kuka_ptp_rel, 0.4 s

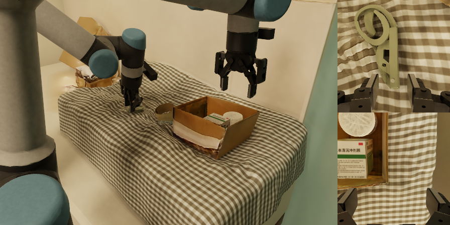R joints -194 -82 95 -102 -94 -14, 546 -234 401, -3 -7 -100, 1 -100 7, 74. L joints -209 -81 123 -127 -75 -22, 479 183 222, 5 28 -96, -12 -95 -28, 32. Camera -44 -591 699, 60 64 -48, 73 -69 0

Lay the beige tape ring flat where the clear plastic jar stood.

L: PTP_REL {A1 -0.71, A2 -1.83, A3 -1.31, A4 3.28, A5 -0.05, A6 -0.52}
